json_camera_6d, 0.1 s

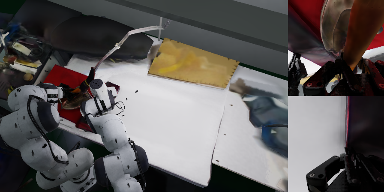R -243 73 1406, 0 40 92, -91 -39 17, 9. L -443 -25 1376, 47 -3 88, -61 -73 30, 30. Camera 1362, 0 -39 -92
{"right": {"position": [-0.243, 0.073, 1.406], "rotation": [-0.421, 0.833, -0.359, -0.907, -0.386, 0.168], "gripper": 0.009}, "left": {"position": [-0.443, -0.025, 1.376], "rotation": [-0.635, 0.679, 0.367, -0.609, -0.733, 0.302], "gripper": 0.030}}

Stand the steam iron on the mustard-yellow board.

{"right": {"position": [-0.243, 0.073, 1.406], "rotation": [-0.421, 0.833, -0.359, -0.907, -0.386, 0.168], "gripper": 0.000}, "left": {"position": [-0.443, -0.036, 1.350], "rotation": [-0.635, 0.680, 0.368, -0.610, -0.733, 0.301], "gripper": 0.000}}
